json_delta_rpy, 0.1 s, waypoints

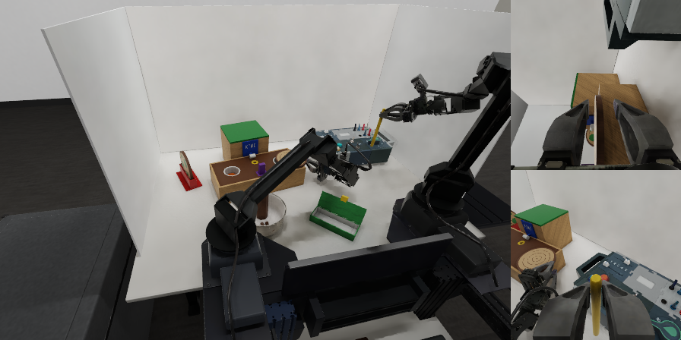R 344 -326 287, 70 59 -40, 65 -76 0, 11. L 409 -79 91, 89 46 -1, -1 -2 -100, 34. Camera -402 323 664, 79 -17 -59, -21 -98 0

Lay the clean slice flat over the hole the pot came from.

{"right": {"position": {"x": 0.0, "y": -0.1, "z": 0.0}, "rotation": {"roll": 0.0, "pitch": 0.0, "yaw": -0.1}, "grip": 0.00}, "left": {"position": {"x": -0.8, "y": -2.1, "z": 5.4}, "rotation": {"roll": -0.1, "pitch": -0.5, "yaw": -0.1}, "grip": 0.50}}
